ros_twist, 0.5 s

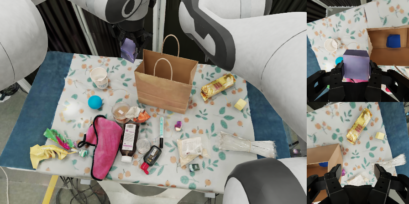R 564 -237 303, -6 -14 -99, -33 -93 15, 64. L 568 56 337, 6 13 -99, -25 -96 -14, 43. Camera 96 -67 866, 46 4 -89, 10 -100 0

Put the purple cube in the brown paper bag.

right_twist: {linear: {x: 0.005, y: -0.212, z: -0.149}, angular: {x: 0.13, y: -0.05, z: -0.31}}
right_gripper: {position: 0.064}
left_twist: {linear: {x: -0.006, y: -0.180, z: -0.008}, angular: {x: 0.03, y: -0.01, z: 0.02}}
left_gripper: {position: 0.003}
